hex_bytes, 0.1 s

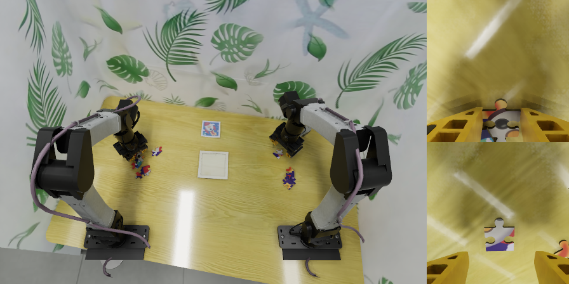R 268 799 399, 1 100 -2, 64 -2 -76, 50. L -280 831 387, -1 100 1, 76 0 64, 29. Camera 844, 1 88 47, 100 -1 0

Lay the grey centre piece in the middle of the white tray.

8008008008008008007878108327EB800800800C08
